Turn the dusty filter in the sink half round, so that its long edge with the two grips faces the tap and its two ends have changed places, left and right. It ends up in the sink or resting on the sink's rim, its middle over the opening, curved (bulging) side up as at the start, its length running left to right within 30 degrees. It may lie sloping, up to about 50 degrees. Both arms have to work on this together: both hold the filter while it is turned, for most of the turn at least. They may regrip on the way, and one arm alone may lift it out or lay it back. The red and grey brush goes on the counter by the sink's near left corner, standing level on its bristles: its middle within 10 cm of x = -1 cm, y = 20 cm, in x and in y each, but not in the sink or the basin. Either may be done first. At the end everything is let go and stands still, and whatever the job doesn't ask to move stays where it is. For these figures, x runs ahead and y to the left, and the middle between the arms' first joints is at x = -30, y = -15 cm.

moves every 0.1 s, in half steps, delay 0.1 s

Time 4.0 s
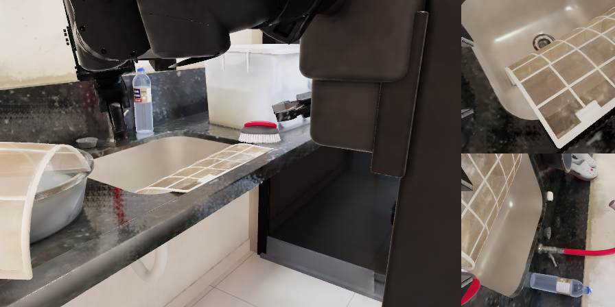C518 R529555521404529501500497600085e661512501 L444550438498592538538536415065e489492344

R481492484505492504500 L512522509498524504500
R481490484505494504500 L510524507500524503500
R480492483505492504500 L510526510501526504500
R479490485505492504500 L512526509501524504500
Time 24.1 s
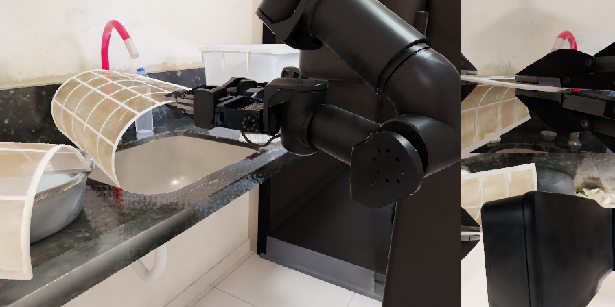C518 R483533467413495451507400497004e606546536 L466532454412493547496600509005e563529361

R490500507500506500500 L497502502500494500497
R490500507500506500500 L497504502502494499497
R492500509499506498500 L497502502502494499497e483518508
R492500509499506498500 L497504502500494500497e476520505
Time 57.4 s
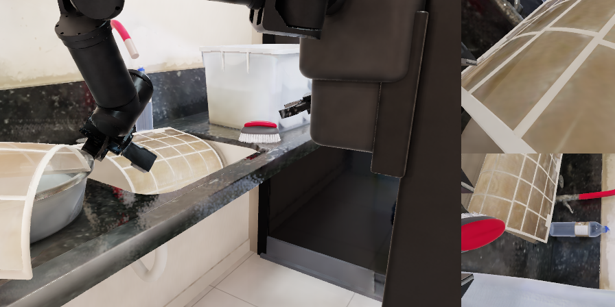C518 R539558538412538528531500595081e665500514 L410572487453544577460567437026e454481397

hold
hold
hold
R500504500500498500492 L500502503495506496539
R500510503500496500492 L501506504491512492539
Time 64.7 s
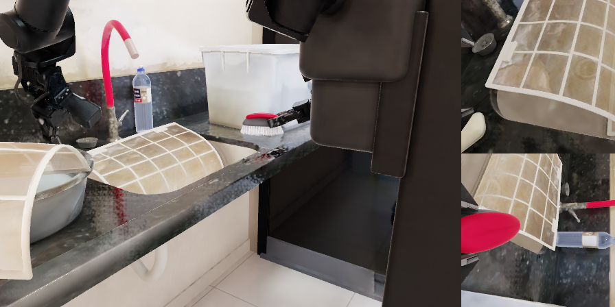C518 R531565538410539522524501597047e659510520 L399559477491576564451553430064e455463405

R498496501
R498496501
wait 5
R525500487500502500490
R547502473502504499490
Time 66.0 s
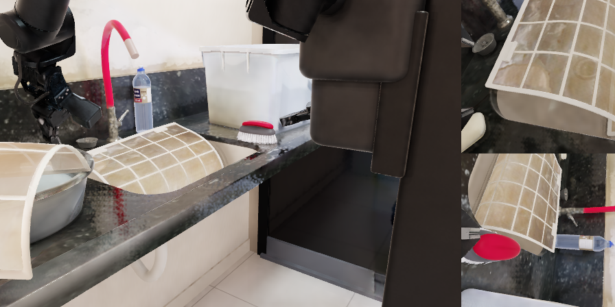C518 R541563530410536524525499597000e664501514 L399559477491576564451553430064e455463405

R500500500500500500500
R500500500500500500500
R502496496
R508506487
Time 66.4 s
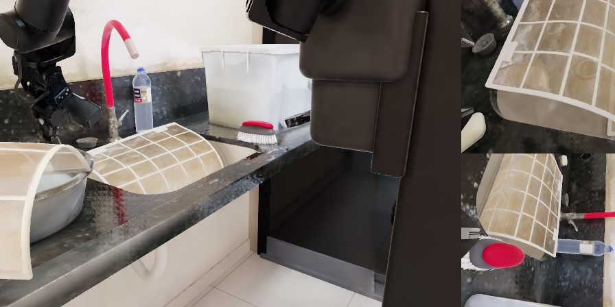C518 R544563526410537522523499597000e665498512 L399559477491576564451553430064e455463405

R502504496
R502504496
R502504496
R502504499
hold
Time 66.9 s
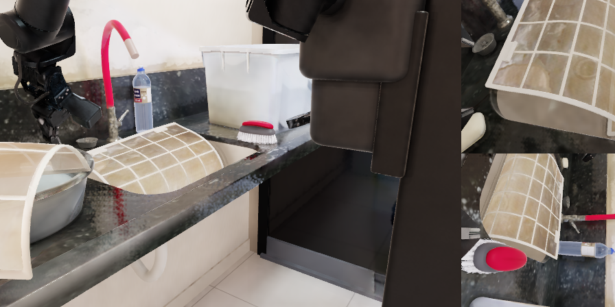C518 R544564525410537521523500597000e666497512 L399559477491576564451553430064e455463405

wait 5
R500500500500500500540
R500500500500500500540
R500500500500500500540
R500500500500500500540
R500500500500500500540
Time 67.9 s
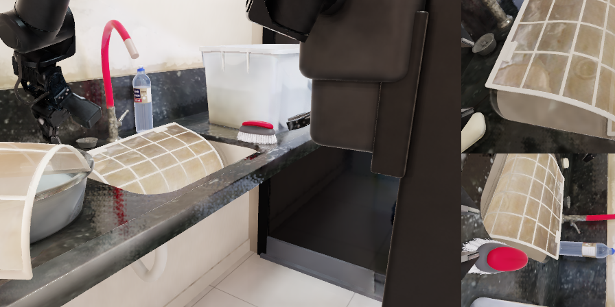C518 R544564525410537521523500597052e666497512 L399559477491576564451553430064e455463405

R500500500500500500539
R500500500500500500523
R500500500500500500510
hold
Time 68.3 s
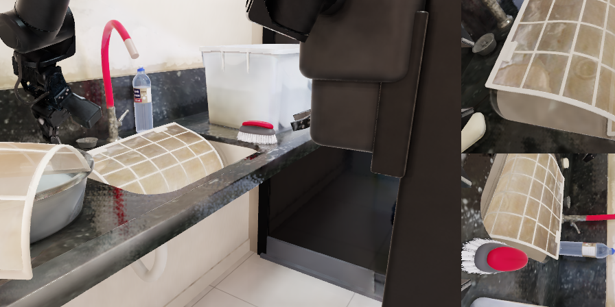C518 R544564525410537521523500597091e666497512 L399559477491576564451553430064e455463405

hold
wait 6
R493500508500504500500
R486500515500506500500
R475494523501510502500
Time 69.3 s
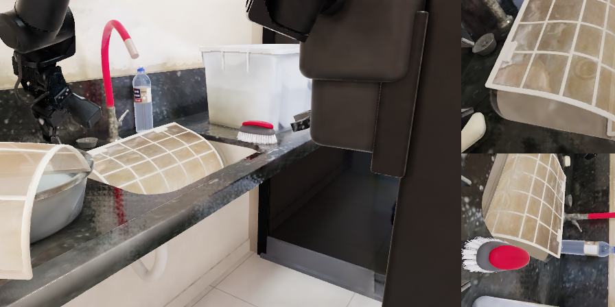C518 R544565526410538523524500597091e665498512 L399559477491576564451553430064e455463405

R467492529501512504500
R463490530501514504500
R464490532501516504500
R464490532501514504500
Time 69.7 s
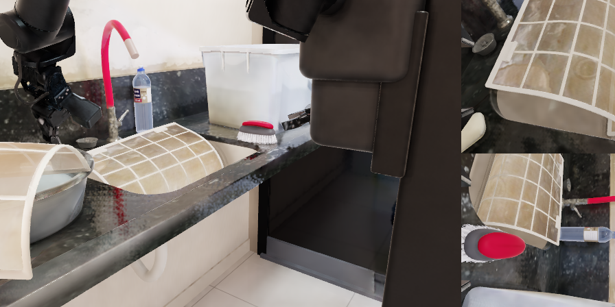C518 R538565533413538532535500594091e663506511 L399559477491576564451553430064e455463405

R464492532500514503500
R463496530502514503500
R461500529501514504500
R467516519500506503500
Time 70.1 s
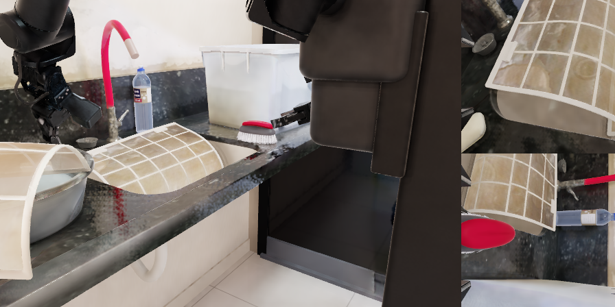C518 R532566538417538541544500590091e659515510 L399559477491576564451553430064e455463405

R476522511
R484520505501496502500
R484512505
R483510508
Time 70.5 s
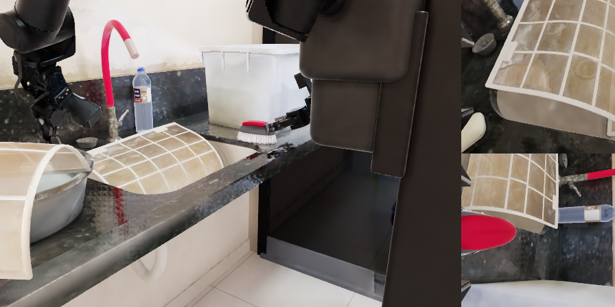C518 R528569540416537540543500590091e656521510 L399559477491576564451553430064e455463405

R485510506
R486508505
R488506504
R489506506
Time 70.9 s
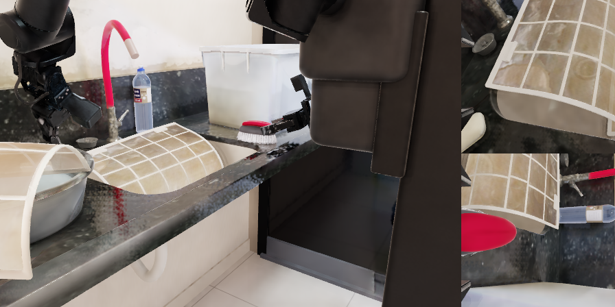C518 R526572541416537540543500590091e653524511 L399559477491576564451553430064e455463405

R489508506
R491506504
R494502502
R496500501
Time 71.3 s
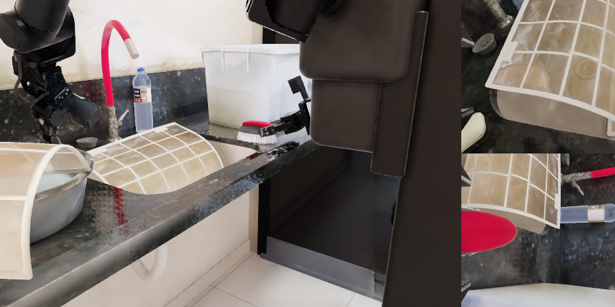C518 R524573542416537540543500590091e652526511 L399559477491576564451553430064e455463405

hold
hold
hold
hold
R499498498500500500460
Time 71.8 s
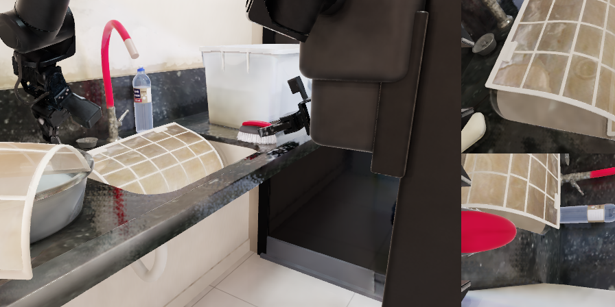C518 R524573542416537540543500590091e652526511 L399559477491576564451553430064e455463405

R500498500500500500460
R500498500500500500460
R500498500500502500460
R500498500500500500460
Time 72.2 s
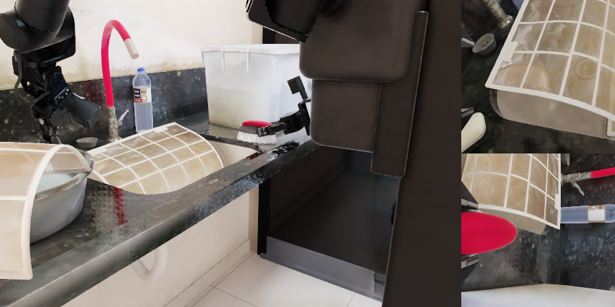C518 R524573542416537540543500590049e652526511 L399559477491576564451553430064e455463405

R500498500500500500460
R500498500500500500460
R500500500500500500460
hold
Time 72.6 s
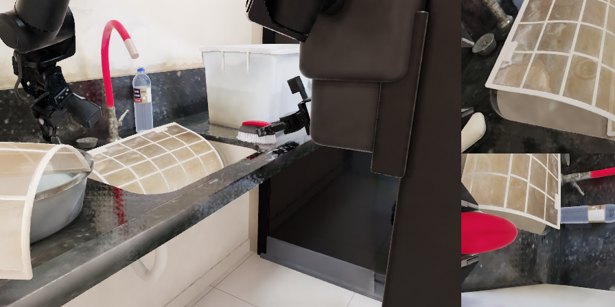C518 R524573542416537540543500590048e652526511 L399559477491576564451553430064e455463405

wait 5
R502488496
R504476489
R509460481
R511454477
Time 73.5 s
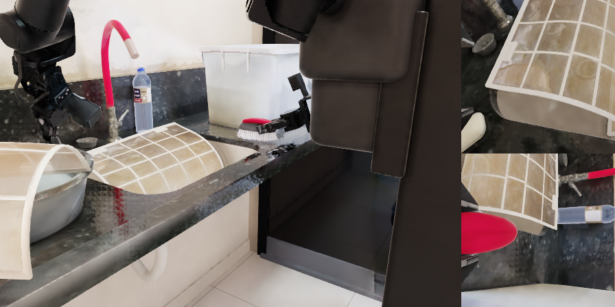C518 R525569540416537540543500590048e653524511 L399559477491576564451553430064e455463405

R506470485
R504490495
hold
hold
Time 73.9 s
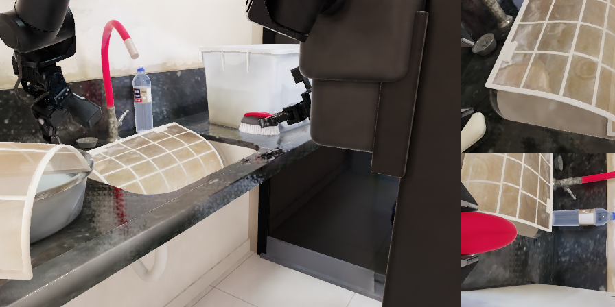C518 R526565538416537540543500590048e656521510 L399559477491576564451553430064e455463405

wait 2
R525500484
R550500470503498500490
R563508454500494497490
R562512446498490494490
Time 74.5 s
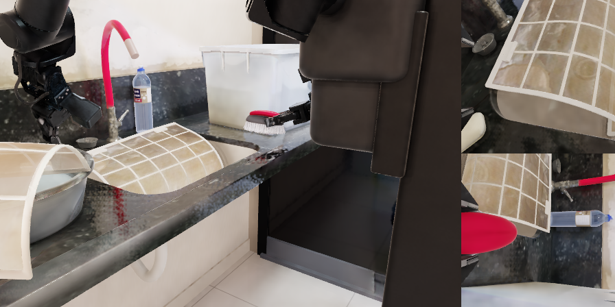C518 R533564534415535539542499591048e659514509 L399559477491576564451553430064e455463405

R560512443498488494490
R542508459499492496490
R529510451496486495490
R520506436495476496490
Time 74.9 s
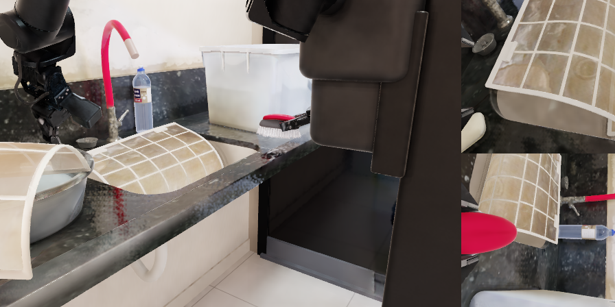C518 R540564525413537532534499594048e664504509 L399559477491576564451553430064e455463405

R518506434495474496490
R503506433496470498490
R488506427496462501490
R488504454498476501490
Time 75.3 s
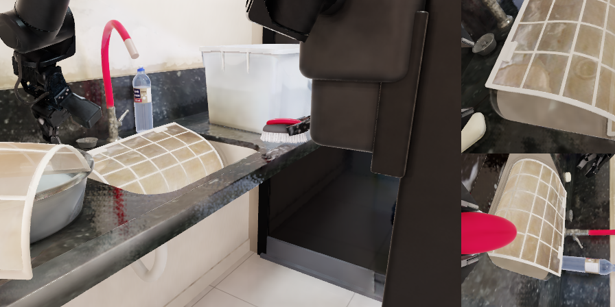C518 R541565510408538510512502599048e664500515 L399559477491576564451553430064e455463405

R481502461500476503490e490518520
R472502449497466502490
R462500446498462501490
R457496449500460503490
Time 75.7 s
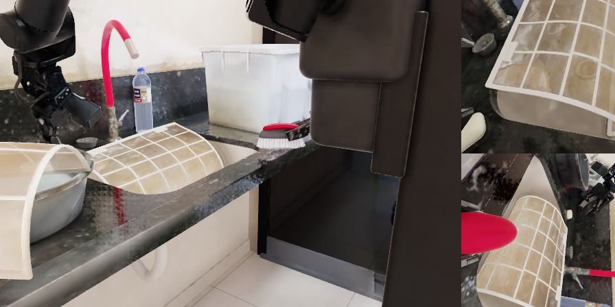C518 R537566501408539490491504599048e661505522 L399559477491576564451553430064e455463405

R453492450498460504490
R451492451500460503490
R449490448500462503490
R447488445501466504490
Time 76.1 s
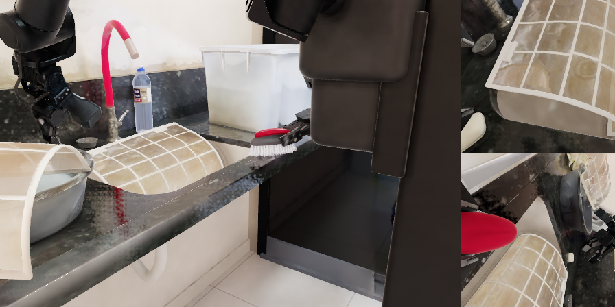C518 R529566489415538464463506593048e654514529 L399559477491576564451553430064e455463405

R455490456501476504490
R455488456501480504490
R453492447500476503490
R448488439500474503490
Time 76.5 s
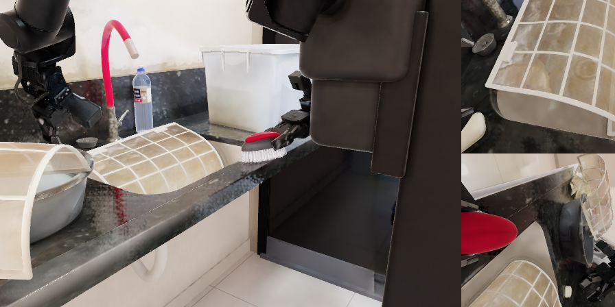C518 R522566479423538449447506584048e645526531 L399559477491576564451553430064e455463405

R460490463501484504490
R460490463499486506490
R457498449500480503490
R449494438501476504490
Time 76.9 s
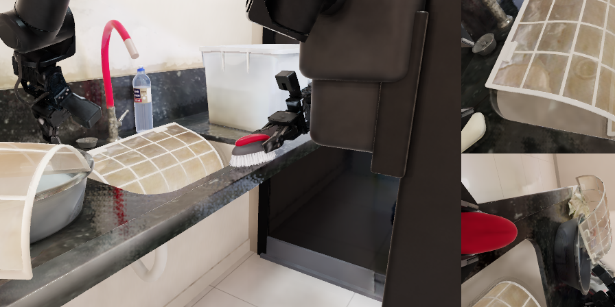C518 R515566471429538440437506578048e635535529 L399559477491576564451553430064e455463405

R462492459501484504490
R463494457501486504490
R461500447501482502490
R451494437500480503490
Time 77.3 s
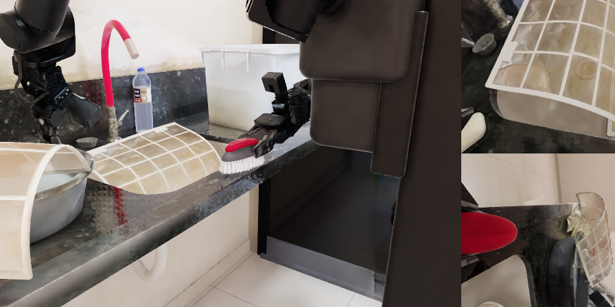C518 R508566461437537432428505569048e623544528 L399559477491576564451553430064e455463405

R462492459501486504490
R463494457501488504490
R459500448500486503490e434526472
R451496437500486503490
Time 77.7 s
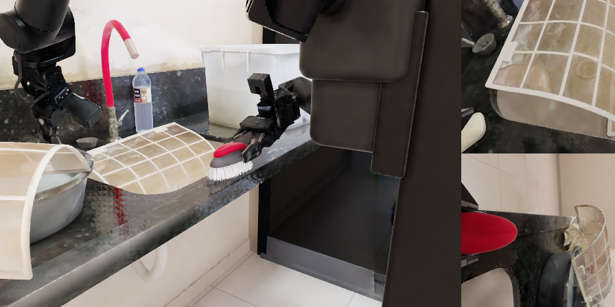C518 R500566450445537425420503560048e609550524 L399559477491576564451553430064e455463405

R463496457500492503490
R462494459500492503490
R451498454501494502490
R442494446501494502490
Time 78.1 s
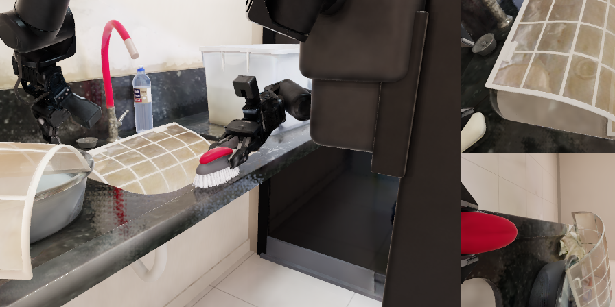C518 R492566441448536422417502556048e597553519 L399559477491576564451553430064e455463405

R460494460
R458496467500498503490
R444498464502500503490e438498486
R433496457e424494484
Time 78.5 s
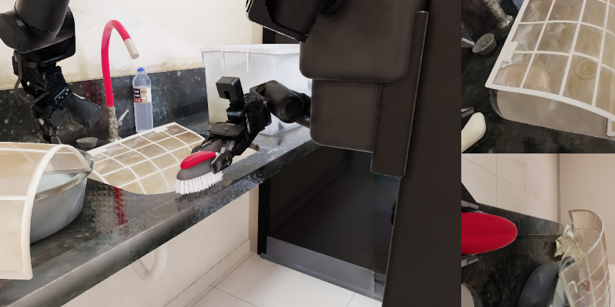C518 R484566435449536422417502555048e588554514 L399559477491576564451553430064e455463405

R454494472
R452496479500502503490
R444500482501506502490
R443498480e444486494
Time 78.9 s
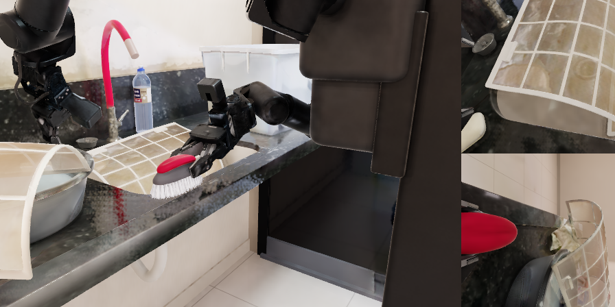C518 R472566429447536423418500557048e576553511 L399559477491576564451553430064e455463405

R462496486500502500490e453486510
R472508496
R479516498501502502490
R483520498
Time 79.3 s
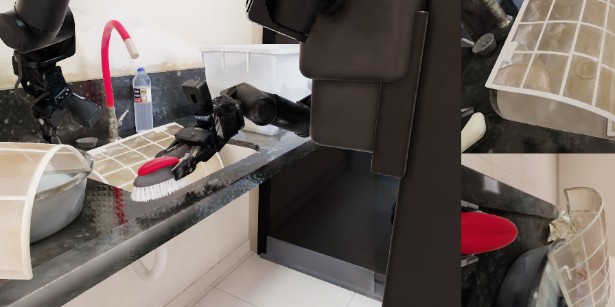C518 R466567428446536424419501558048e569551511 L399559477491576564451553430064e455463405

R489516496e480490517
R495514496e481490524
R498514501
R501516502
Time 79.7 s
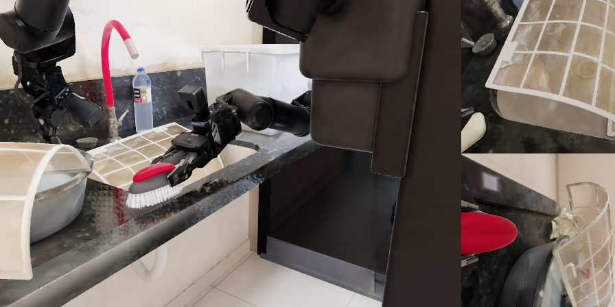C518 R464570428445536425419500559048e567550513 L399559477491576564451553430064e455463405

R503516498
R502518499e490494517
R503514498e487492522
R500508503
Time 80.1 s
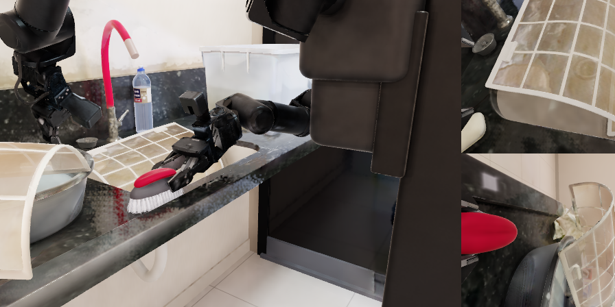C518 R465572427445536424419501559048e567550514 L399559477491576564451553430064e455463405

hold
hold
hold
hold
R500500500500500500522
